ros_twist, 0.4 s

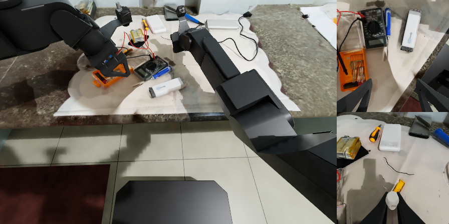R 786 -9 46, 76 36 -54, 43 -90 0, 13. L 536 155 142, 24 -34 -91, -81 -59 0, 68. Base. Camera 217 23 438, 50 0 -87, 0 -100 0

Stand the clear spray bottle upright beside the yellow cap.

right_twist: {linear: {x: -0.008, y: 0.019, z: -0.009}, angular: {x: 0.01, y: 0.01, z: 0.04}}
right_gripper: {position: 0.007}
left_twist: {linear: {x: 0.000, y: 0.000, z: 0.000}, angular: {x: 0.00, y: 0.00, z: 0.00}}
left_gripper: {position: 0.068}
cmd_vel: {linear: {x: 0.000, y: 0.000}, angular: {z: 0.000}}
